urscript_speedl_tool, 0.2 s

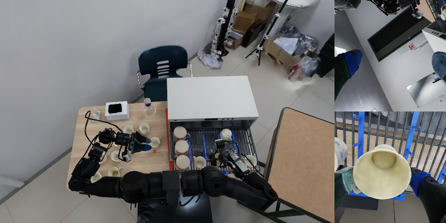R 266 1094 307, -3 98 20, 98 -1 18, 63. L -96 845 310, 97 22 -11, -10 78 61, 91. Camera 1263, -2 87 49, 100 2 0

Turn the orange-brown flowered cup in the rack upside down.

speedl(in_tool([0.082, 0.007, -0.088, 0.23, 0.45, -0.16]), a=5) # right
rq_move(195) # right
speedl(in_tool([-0.052, -0.017, 0.060, -0.44, 0.28, 0.79]), a=5) # left
rq_move(0) # left
